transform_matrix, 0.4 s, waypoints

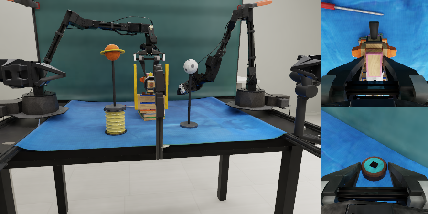R 238 -195 84, 77 48 -42, 56 -82 10, 50. L 128 -1 192, 0 -1 -100, -6 -100 1, 31. Camera -979 107 274, 96 -14 -22, -15 -99 0
right matrix: 0.295 0.564 0.772 0.238 0.315 -0.820 0.479 -0.195 0.902 0.102 -0.419 0.084; gripper: 0.050
left matrix: 0.998 -0.063 0.004 0.128 -0.063 -0.998 -0.006 -0.001 0.005 0.006 -1.000 0.192; gripper: 0.031

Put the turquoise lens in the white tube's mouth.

right matrix: 0.229 0.865 0.446 0.168 0.533 -0.495 0.686 -0.142 0.815 0.080 -0.574 0.118; gripper: 0.039
left gripper: 0.020
